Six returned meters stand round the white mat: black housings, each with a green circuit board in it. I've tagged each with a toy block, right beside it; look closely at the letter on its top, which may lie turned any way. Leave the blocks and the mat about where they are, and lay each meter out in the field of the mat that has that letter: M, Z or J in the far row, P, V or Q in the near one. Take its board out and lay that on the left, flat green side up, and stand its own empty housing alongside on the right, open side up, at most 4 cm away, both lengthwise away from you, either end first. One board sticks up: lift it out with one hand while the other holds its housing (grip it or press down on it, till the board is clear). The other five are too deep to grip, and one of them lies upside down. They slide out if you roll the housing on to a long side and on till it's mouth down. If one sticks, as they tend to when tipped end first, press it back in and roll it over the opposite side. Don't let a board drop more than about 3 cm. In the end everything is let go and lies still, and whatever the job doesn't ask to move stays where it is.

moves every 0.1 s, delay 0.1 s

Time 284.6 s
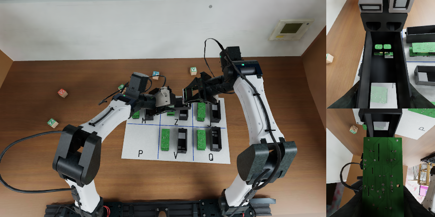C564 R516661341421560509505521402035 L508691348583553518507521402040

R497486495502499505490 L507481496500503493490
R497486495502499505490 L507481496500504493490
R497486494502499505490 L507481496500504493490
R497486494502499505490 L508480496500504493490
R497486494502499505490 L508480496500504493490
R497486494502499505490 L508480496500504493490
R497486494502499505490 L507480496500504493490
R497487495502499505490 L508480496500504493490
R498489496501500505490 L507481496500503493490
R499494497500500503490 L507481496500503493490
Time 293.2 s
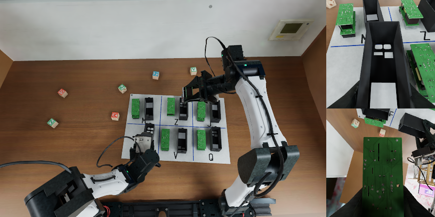C564 R515657340419558510505523403035 L481716317511556582599497488040

L491500498503496503490
L492501498503496503490
L492501498503497503490
L492500498502497504490
L492500498502497504490
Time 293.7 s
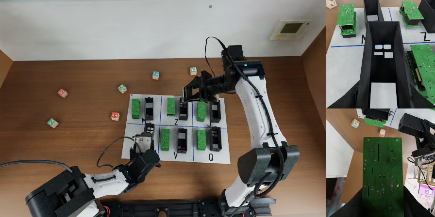C564 R515657340419558510505523403035 L481716317511556582599497489040

L492500498502497504490
L492499498503497503490
L492499498503497503490
L492500498502497503490
L492502498502496504490
L491504497502496504490
L491510495502496505490
L491515495502495505490
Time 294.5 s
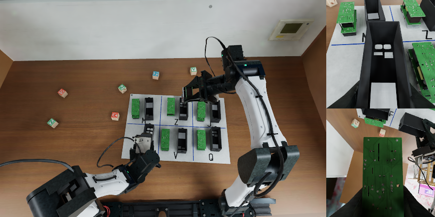C564 R515657340419558510505523403035 L481718317510556582599498489040

L492519494501496505490
L491519495501496505490
L492513496502496504490
L491508497502496504490
L491503498503496503490
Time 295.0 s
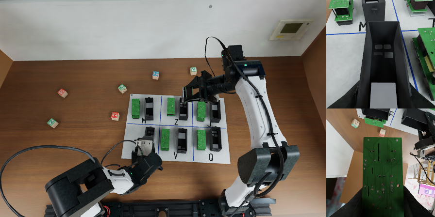C564 R515657340419558510505523403035 L481725315508558581600500490040

L491500498503497503490
L491499497503497503530
L490499497503497504530
R497503498502498498490 L490494494503497503520
R493507497504496495490 L491489492503497503500
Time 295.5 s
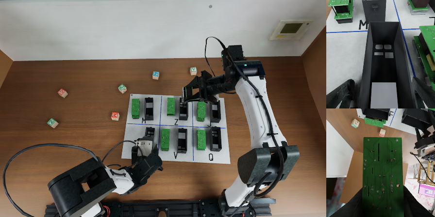C564 R515657340419558510505523403035 L481725315508558581600500490069

R483517492509491488490 L492474485505497502500
R473527488515486481490 L494460481506496499500
R464539482519480473490 L493449477507495497500
R464548480521478468490 L491445477508493495500
R465553482524478464490 L480448485507490493500
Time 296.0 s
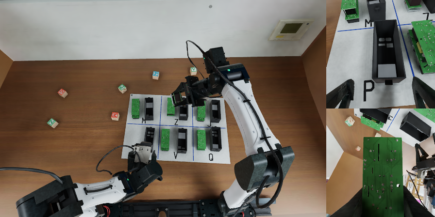C564 R500666334432573506534538414035 L477713303506561579599505489069

R468555484526478463490 L468453493505487492500
R471553486528479462490 L448463502502484493500
R473553489528479461490 L437468508500483494500
R473555491529479460490 L429471511498482496500
R473559494529479459490 L428474508496485499500
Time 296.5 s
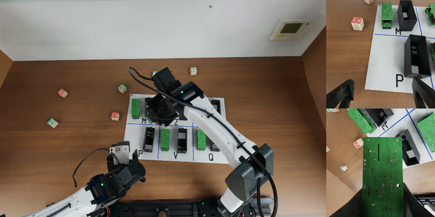C564 R482679325458589514571542444035 L455702303493563577599497512069

R474562495529480458490 L430472508495488500500
R475560496530480458490 L433470508495491501500
R476555499530481462490 L435470507494495502500
R476549502530481465490 L437472507493497502500
R482541508527485473490 L438472508493498502500
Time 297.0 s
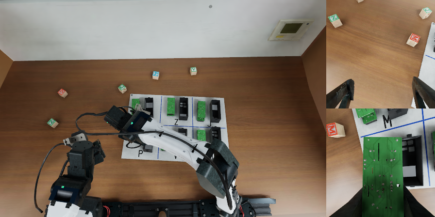C564 R465704316493594534598513482035 L417690307471570565589495545069

R488536511523489479490 L439474509492498501500
R498526513517495485490 L444475508493499501500
R505522512512498489490 L447475508494498501500
R507515510509499491490 L462480506496499502500
R509513507507499491490 L473483505498500503500
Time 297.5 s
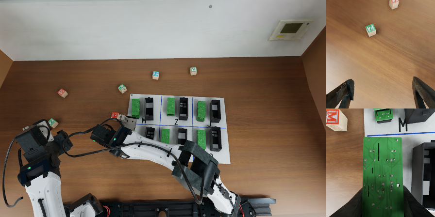C564 R461710318497589545599508490035 L395684310467577555584498554069

R510514505506500491490 L487488502499501503500
R510515504506500491490 L493491500499501503500
R510515504506500491490 L496493499499501503500
R510515504506500491490 L496493499500500503500
R510515503505500491490 L496493499500500503500
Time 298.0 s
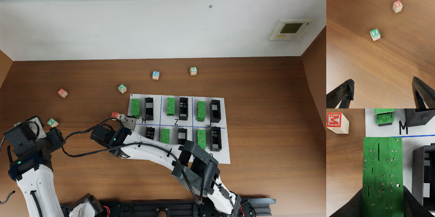C564 R461709319498589546599507490035 L393683311468577555585498553069

R510515503505500491490 L496493499500500503500
R509515503505500492490 L495493498500500503500
R509515503505500492490 L495493498500499503500
R510515503505500491490 L496494499500499503500
R510515503505500491490 L496494499500499503500
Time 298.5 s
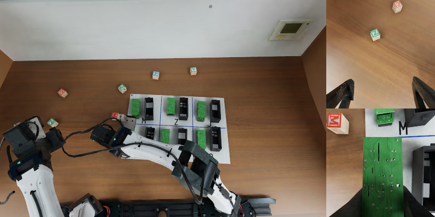C564 R461709319498589546599507490035 L393683311468577555585498553069

R509515503505500492490 L496494499500499503500
R509515503505500492490 L496494499499499503500
R510515503505500491490 L496494499499499503500
R511521503506500490490 L496493499500499503500
R513526503507500489490 L496493499500499504500
R516538502508500487490 L496493499500499504500
R518546500508500485490 L496493498500499503500
R517547499507500486490 L495493498500499503500
R516542499506500489490 L496493499500499503500
R514531500506500491490 L496493499500499504500
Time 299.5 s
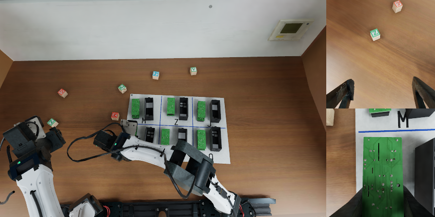C564 R463721318502588548600502491035 L393683311468577555585498553069

R513523501506500491490 L496493499500499504500
R512517501506500491490 L496493499500499503500
R512516501506500491490 L496493498500499503500
R512514501506500491514 L496493499500499504500
R512514500506500491514 L496493499500499504500
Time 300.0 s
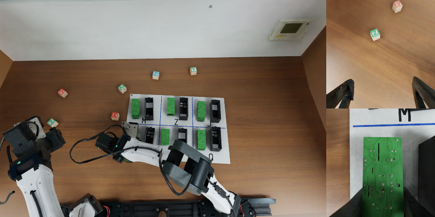C564 R464723318503587549600502491037 L393683311468577555585498553069

R510508497506500492511 L496493499500499503500
R509502493505500493500 L495493498500499503500
R506488484505500495500 L496493499500499504500
R503473477506501496500 L496493499500499504500
R503459473507501499500 L496493499500499503500
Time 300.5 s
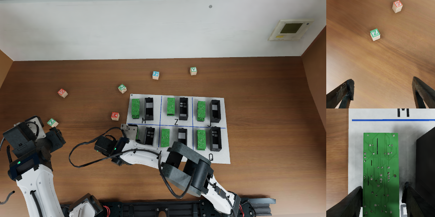C564 R465720311507588548600496493048 L393683311468577555585498553069

R501449473509502503500 L495493498500499503500
R517453482508504504500 L496493499500499503500
R533463490507506503500 L496493499500499504500
R560477501506508499500 L496493499500499504500
R579489507505509496500 L496493498500499503500
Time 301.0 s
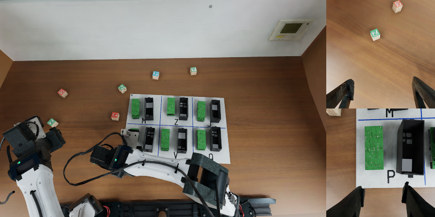C564 R475704303502587549599503489048 L393683311468577555585498553069

R588493513505509494500 L496493498500499503500
R589491517506509495500 L496493499500499504500
R586489517507508495500 L496493499500499504500
R586489516507506493500 L496493499500499503500
R586490517507506492500 L495493498500499503500
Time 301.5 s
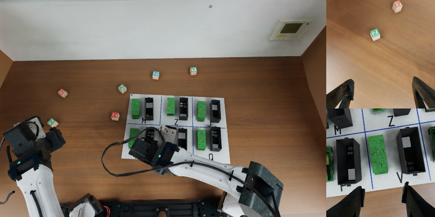C564 R506698306507586550597506476048 L393683311468577555585498553069

R587490516507505491500 L496493498500499504500
R587491515506504490500 L496493499500499504500
R587491514505503489500 L496493499500499503500
R585493512503502488500 L496493498500499503500
R584495510501501488500 L496493499500499503500
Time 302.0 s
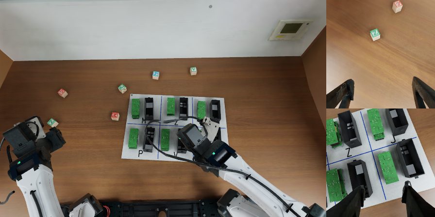C564 R541689312515581557592509463048 L393683311468577555585498553069

R582496508499500488500 L496493499500499504500
R580498507497499488500 L496493499500499504500
R576499507496497489500 L496493499500499503500
R574500507495496491500 L495493498500499503500
R565499507495495493500 L496493499500499504500
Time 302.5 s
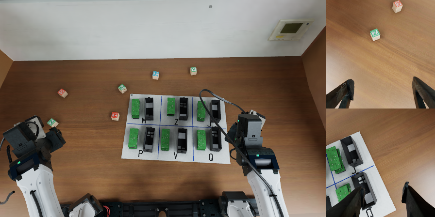C564 R581683315530576558586505449048 L393683311468577555585498553069

R558495510496494495500 L496493499500499504500
R540495511497493496500 L496493499500499503500
R527497510498493497500 L495493498500499503500
R513498507499494497500 L496493499500499503500
R508500506499496497500 L496493499500499504500
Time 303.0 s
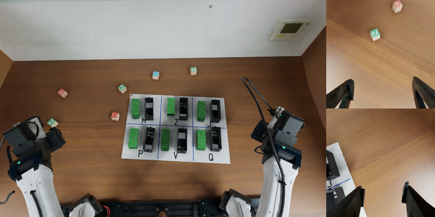C564 R594681317529576558587503452048 L393683311468577555585498553069

R505502504498498498500 L496493499500499504500
R505502503498500498500 L496493499500499503500
R506502502498501498500 L495493498500499503500
R507502501498501498500 L496493499500499504500
R507502501498501498500 L496493499500499503500
R506502502498501498500 L496493499500499503500
R507502501498501498500 L496493499500499504500
R507502501498501498500 L496493499500499504500
R506502501498501498500 L496493498500499503500
R506503501498501498500 L495493498500499503500
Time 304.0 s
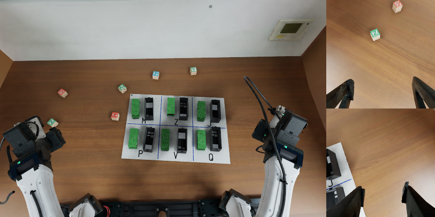C564 R594681318527576559589503454048 L393683311468577555585498553069

R507503501498502498500 L496493499500499503500
R507503501498502498500 L496493499500499504500
R507503501498502498500 L496493499500499504500
R507503501498502498500 L496493499500499503500
R507503501498501498500 L496493498500499503500
R506502501498501498500 L496493498500499503500
R505501500498501498500 L496493499500499503500
R504499500 L496493499500499504500
R504500500 L496493499500499504500
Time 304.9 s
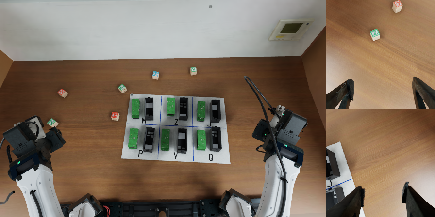C564 R594682318527577558589503454048 L393683311468577555585498553069

R504500500 L496493499500499503500
R504501499 L495493498500499503500
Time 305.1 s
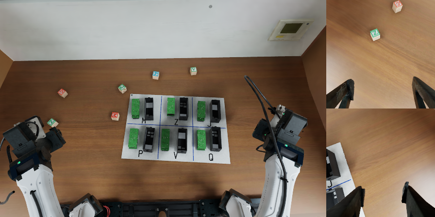C564 R594681318527577558589503454048 L393683311468577555585498553069

done
